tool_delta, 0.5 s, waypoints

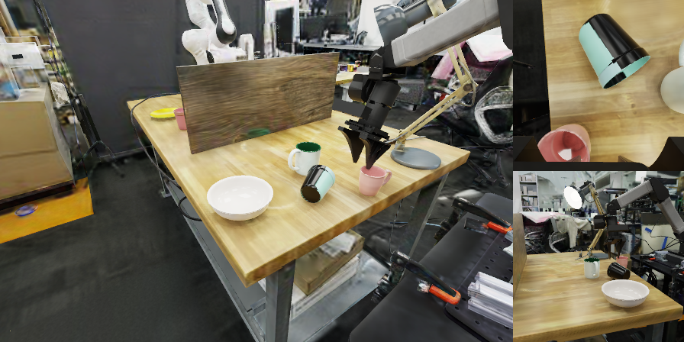R 279 315 585, -36 91 -21, -44 4 90, 42. Camera 387, -1 50 87, 100 2 0

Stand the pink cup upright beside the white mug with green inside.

R497488517504501503501
